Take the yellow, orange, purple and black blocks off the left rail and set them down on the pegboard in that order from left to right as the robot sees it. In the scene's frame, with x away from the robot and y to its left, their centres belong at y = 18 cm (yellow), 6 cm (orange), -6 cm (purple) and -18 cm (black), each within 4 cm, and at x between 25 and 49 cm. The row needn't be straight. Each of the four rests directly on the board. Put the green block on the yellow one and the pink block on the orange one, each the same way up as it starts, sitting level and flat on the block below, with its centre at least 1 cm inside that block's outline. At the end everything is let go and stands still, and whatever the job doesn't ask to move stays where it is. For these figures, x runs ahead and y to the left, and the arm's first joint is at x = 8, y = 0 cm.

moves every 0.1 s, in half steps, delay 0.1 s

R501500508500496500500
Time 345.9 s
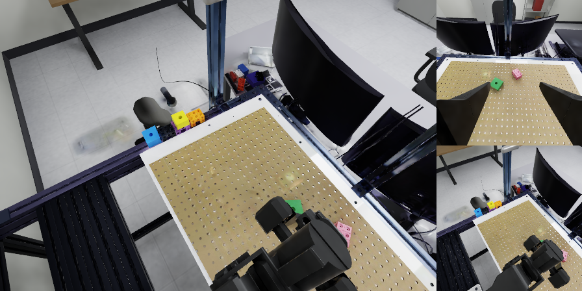C559 R546620273567561542553499415086

R502500534498488500500
R501502571498476502500
R496504608498464502500
R486512639496454501500
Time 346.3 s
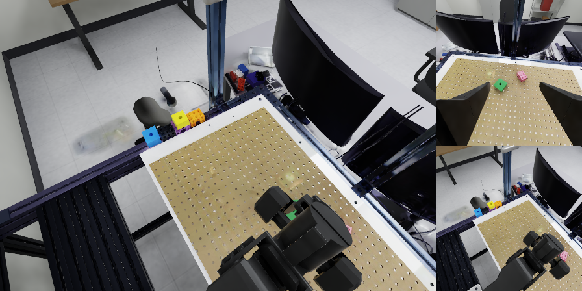C559 R546621282562563548562499422086

R470518666496446501500
R452530685496438501500
R428542700496434501500
R401556705496430501500
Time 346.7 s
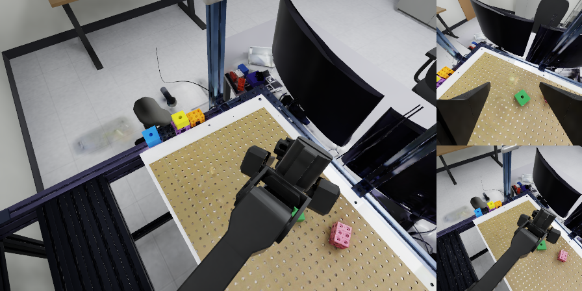C559 R539626316537565566588498452086

R373566699496430499500
R349574686498430500500
R333584666498432500500
R324586641500436500500
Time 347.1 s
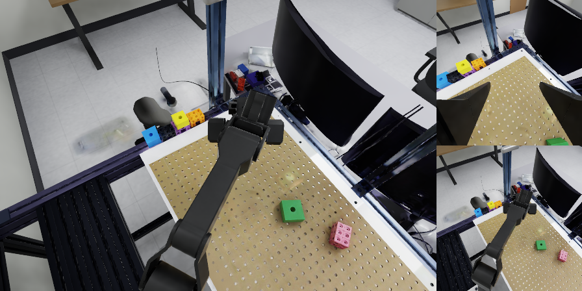C559 R513641354502568574600498499086

R326586613500442500500
R340578584502450502500
R361566559502458502500
R396550537502470500500
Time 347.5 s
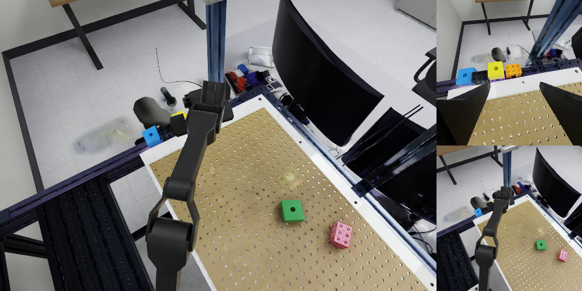C559 R479659374472568568593500537086

R441530521500482500500
R477510509500494500500
hold
hold
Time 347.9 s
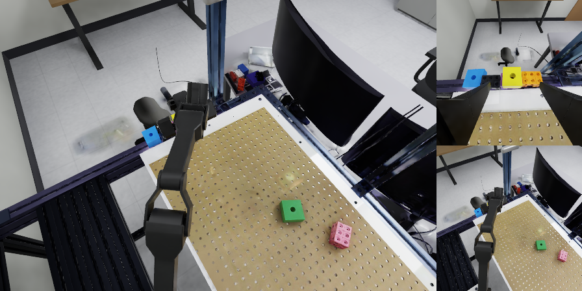C559 R468665378465568564588500548086

hold
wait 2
R498508504
R493518509
R490524513500498500500
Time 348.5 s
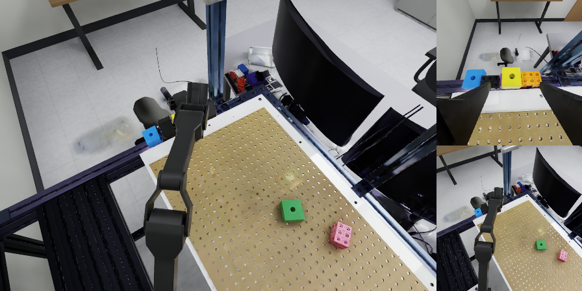C559 R468666379465567565588500547086

R488524513
R488522515
R488522515500498502500
R490524513
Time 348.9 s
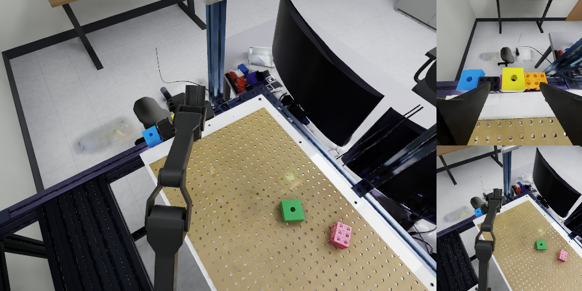C559 R466671381464568564588500548086

R490522513
R490522515
R490522515
R495514509
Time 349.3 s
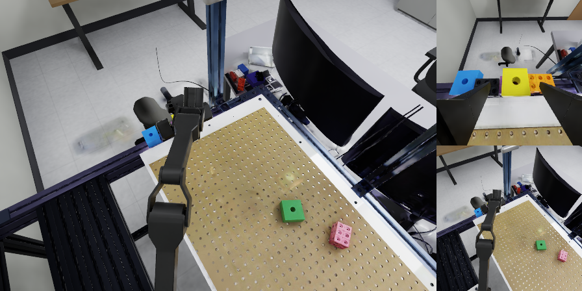C559 R464675383463568564587501549086

R495510509
R496512512
R497512510
R495510505
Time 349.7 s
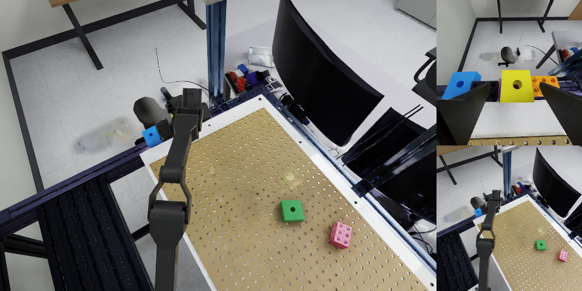C559 R463678385463568564587501549086

R497506506
R498504504498500500460
R500502502498500500460
R498500500500500500460
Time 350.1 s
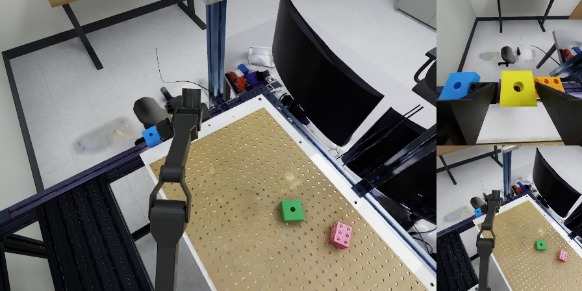C559 R462679386463568563587501549060

R502500500500500500460
R500502500500500500460
R502500502500500500460
R500492500500500500460
